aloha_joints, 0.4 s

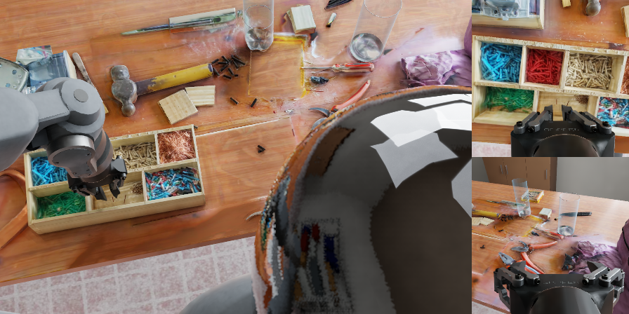R joints -120 72 71 135 20 -31 -38, 309 -339 154, 79 23 -57, 29 -96 1, 102. L joints 143 38 -72 -113 -160 19 -51, 357 225 44, 0 0 -100, 8 -100 0, 16. Camera -18 79 1009, 38 -8 -92, -20 -98 0
[2.493, 0.669, -1.249, -1.966, -2.794, 0.332, -0.882, 0.16, -2.089, 1.255, 1.240, 2.349, 0.342, -0.549, -0.660, 1.00]

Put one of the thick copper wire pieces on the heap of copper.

[2.584, 0.660, -1.304, -1.940, -2.748, 0.323, -0.889, 0.15, -2.089, 1.255, 1.240, 2.349, 0.342, -0.549, -0.660, 1.00]
